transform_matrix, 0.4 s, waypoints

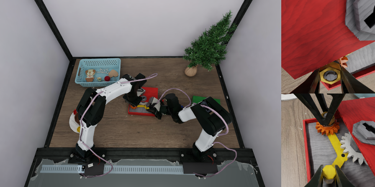R 271 -37 48, 29 83 -47, 94 -33 -1, 15. L 300 57 59, 1 0 -100, -58 -82 -1, 25. Camera -168 -8 952, 52 2 -85, 0 -100 -2
right matrix: 0.163 0.943 0.291 0.271 0.440 -0.334 0.834 -0.037 0.883 -0.008 -0.469 0.048; gripper: 0.015
left matrix: 0.818 -0.575 0.015 0.300 -0.575 -0.818 -0.003 0.057 0.014 -0.006 -1.000 0.059; gripper: 0.025

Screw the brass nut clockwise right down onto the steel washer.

right matrix: 0.171 0.931 0.324 0.277 0.434 -0.366 0.823 -0.040 0.885 0.000 -0.466 0.048; gripper: 0.011
left matrix: 0.729 -0.685 -0.002 0.293 -0.685 -0.729 -0.004 0.057 0.001 0.004 -1.000 0.055; gripper: 0.021
